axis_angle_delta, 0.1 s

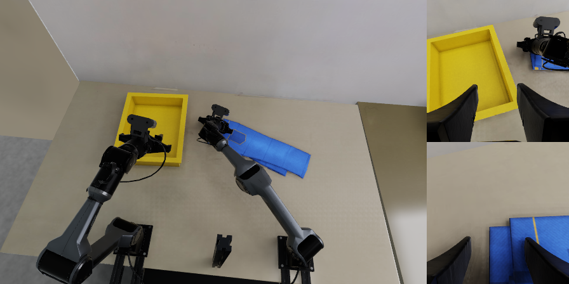R 547 27 22, 69 -15 -71, -29 -95 -9, 57. L 283 233 299, 75 -13 -65, -17 -99 0, 42. Camera -139 12 1032, 50 3 -87, 9 -100 2

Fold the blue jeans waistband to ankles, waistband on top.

right position: -0.2 -0.2 -0.8; rotation: -0.30 0.94 -0.17 1.5; gripper: 5.8
left position: 0.0 0.0 0.0; gripper: 4.3
